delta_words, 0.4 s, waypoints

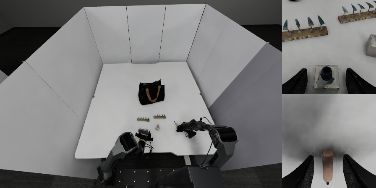R 324 946 386, -18 93 31, -87 0 -50, 36. L 30 941 352, 25 53 81, 95 0 -30, 51. Camera 963, -1 78 63, 100 2 0

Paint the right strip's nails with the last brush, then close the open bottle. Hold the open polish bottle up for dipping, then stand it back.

R close 5 L down 1 tipaway 0 close 3
